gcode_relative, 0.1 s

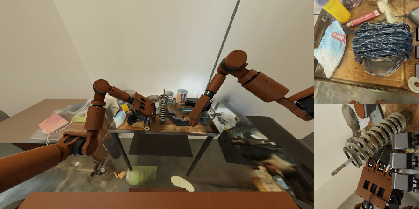R 533 -139 205, 83 55 1, 55 -83 0, 59, tips -133 -50 134, -160 -116 132, -137 -145 130, -114 -171 117. L 510 154 97, 9 75 -65, 85 -39 -34, 110, tips -131 44 140, -201 165 114, -179 198 111, -149 221 101. Base. Head 0 36. Camera 82 1 547, 81 0 -59, 0 -100 0

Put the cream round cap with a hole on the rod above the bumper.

T1 G91 G1 X0.0 Y0.0 Z0.0 A0.0 B0.0 C0.0 S58.7
T2 G91 G1 X0.4 Y-6.0 Z4.3 A-2.9 B-0.3 C-1.0 S94.7
T2 M100 (thumb) -0.7 2.3 -1.4
T2 M100 (index) 14.2 -11.4 7.7
T2 M100 (middle) 16.0 -13.8 9.3
T2 M100 (ring) 14.7 -13.7 8.4
